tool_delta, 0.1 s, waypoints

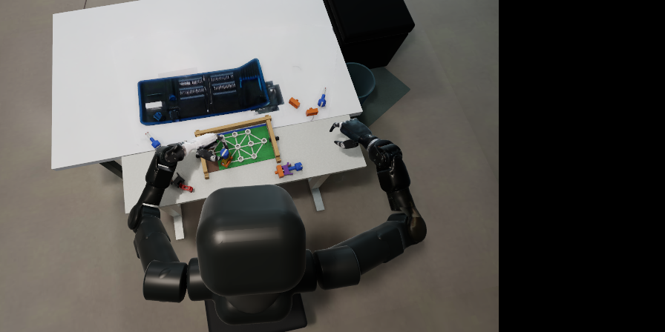R 301 1000 441, -57 82 4, -35 -29 89, 36, tips -33 85 168, -36 142 179, -33 94 115, -52 95 113, -70 99 108. L -102 1040 393, 77 54 -34, 41 -2 91, 30, tips 3 88 165, 5 142 177, 14 99 112, 32 102 111, 50 107 111. Camera 1151, -1 95 31, 100 1 0

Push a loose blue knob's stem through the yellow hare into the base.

R500500500501501500506t500501500i500499500 L506500504500500500470t500500500i500500500
